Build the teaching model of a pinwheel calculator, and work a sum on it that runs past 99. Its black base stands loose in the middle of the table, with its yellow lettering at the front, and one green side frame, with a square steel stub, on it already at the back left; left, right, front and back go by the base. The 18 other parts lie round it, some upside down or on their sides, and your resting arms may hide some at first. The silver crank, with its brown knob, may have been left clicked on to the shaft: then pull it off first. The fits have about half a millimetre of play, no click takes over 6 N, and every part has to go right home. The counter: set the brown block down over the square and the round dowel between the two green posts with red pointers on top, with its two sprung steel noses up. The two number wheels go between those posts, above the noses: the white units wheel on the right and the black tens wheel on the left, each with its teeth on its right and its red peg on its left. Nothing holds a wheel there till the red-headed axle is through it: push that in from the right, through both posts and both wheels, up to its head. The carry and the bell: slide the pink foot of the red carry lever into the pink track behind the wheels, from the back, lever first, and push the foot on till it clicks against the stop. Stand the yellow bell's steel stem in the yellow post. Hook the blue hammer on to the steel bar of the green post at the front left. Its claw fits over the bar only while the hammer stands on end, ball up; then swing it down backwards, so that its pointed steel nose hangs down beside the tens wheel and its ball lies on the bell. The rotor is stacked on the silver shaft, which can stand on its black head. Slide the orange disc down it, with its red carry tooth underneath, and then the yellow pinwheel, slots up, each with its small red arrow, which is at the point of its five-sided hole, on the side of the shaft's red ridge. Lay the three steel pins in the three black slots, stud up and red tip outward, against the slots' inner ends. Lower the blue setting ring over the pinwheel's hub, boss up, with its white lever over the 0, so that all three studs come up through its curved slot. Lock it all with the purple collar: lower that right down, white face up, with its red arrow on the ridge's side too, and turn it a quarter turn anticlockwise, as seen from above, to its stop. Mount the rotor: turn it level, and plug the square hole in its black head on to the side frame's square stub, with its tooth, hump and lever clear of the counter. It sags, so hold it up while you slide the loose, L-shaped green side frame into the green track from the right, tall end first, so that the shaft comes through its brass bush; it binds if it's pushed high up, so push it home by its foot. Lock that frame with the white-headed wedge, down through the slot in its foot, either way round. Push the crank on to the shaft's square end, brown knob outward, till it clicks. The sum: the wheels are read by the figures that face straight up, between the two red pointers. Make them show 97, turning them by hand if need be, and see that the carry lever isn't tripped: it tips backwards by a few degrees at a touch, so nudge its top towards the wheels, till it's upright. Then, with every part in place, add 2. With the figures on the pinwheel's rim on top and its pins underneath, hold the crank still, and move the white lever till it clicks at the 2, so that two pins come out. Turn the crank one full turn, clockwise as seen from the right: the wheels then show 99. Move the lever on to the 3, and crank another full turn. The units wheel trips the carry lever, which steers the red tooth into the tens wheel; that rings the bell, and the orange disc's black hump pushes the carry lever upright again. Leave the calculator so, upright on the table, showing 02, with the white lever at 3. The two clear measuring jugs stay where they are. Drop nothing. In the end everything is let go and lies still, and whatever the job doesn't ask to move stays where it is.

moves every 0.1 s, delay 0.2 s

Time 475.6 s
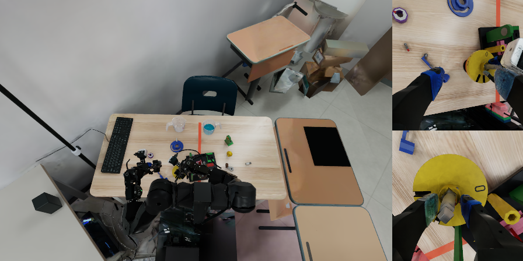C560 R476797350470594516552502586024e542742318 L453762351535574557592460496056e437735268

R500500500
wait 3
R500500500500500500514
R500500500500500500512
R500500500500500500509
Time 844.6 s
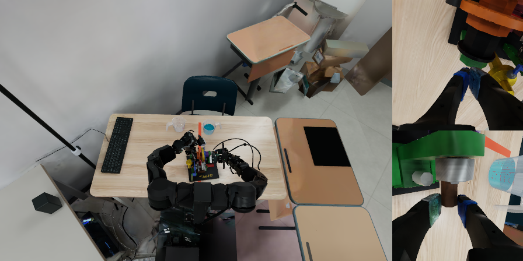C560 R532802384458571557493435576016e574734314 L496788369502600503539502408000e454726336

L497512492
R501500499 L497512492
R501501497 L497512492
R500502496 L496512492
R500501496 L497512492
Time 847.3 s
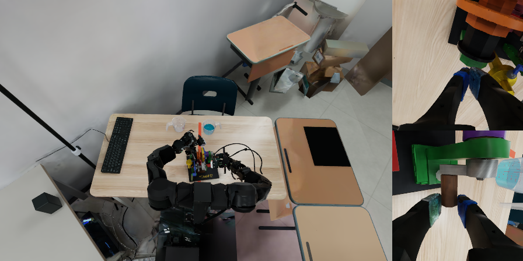C560 R533803377458571557492435575016e578733308 L496788369502600503539502408000e454726336

R500494495 L497512492
R500494495 L496512492
R500493496 L496512492
R500493496 L496512492
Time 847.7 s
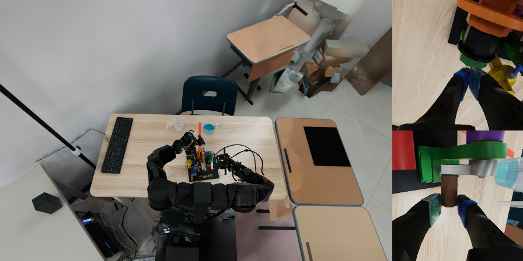C560 R533801375458571557492435575016e580732307 L496788369502600503539502408000e454726336

R500492497 L497512492
R500492498 L497512492
R499492499 L496512492
R499491499 L496512492
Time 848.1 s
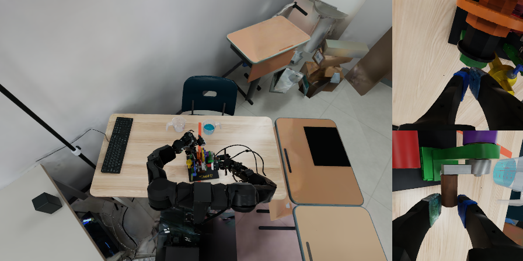C560 R534798373458571557492435575016e583731305 L496788369502600503539502408000e454726336

R499491500 L497512492
R499491501 L496512492
R499491502 L497512492
R499490503 L496512492
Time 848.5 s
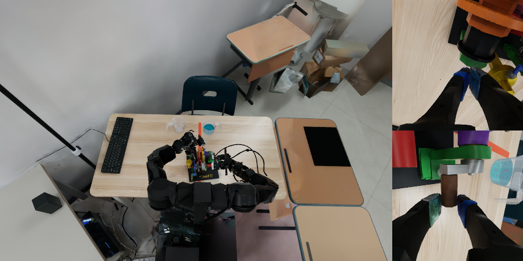C560 R534795372458571557492435575016e584730305 L496788369502600503539502408000e454726336

R498490504 L497512492
R498490505 L497512492
R498490506 L496512492
R498489507 L496512492
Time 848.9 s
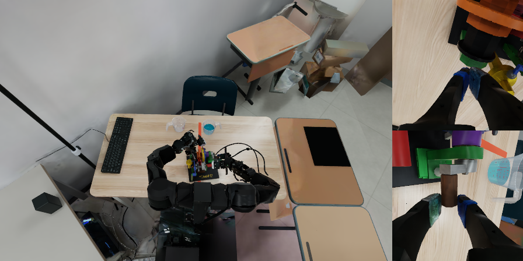C560 R534793372459571556492435576016e585729304 L496788369502600503539502408000e454726336

R498489508 L496512492
R497489509 L496512492
R497492508 L497512492
R498493506 L497512492
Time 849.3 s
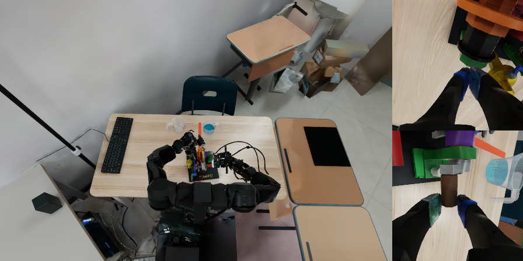C560 R534791373459572555491436577016e585728305 L496788369502600503539502408000e454726336

R499494505 L496512492
R499494505 L496512492
R499494505 L497512492
R499494505 L497512492
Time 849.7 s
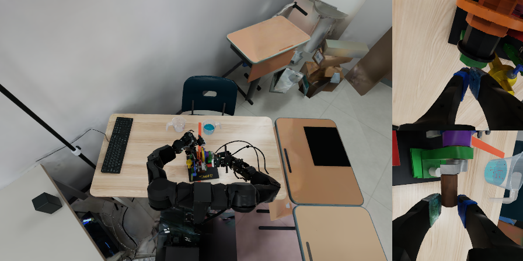C560 R534791374459572555491436577016e585728305 L496788369502600503539502408000e454726336

R499496504 L496512492
R498497502 L496512492
R499499501 L497512492
R500499501 L497512492
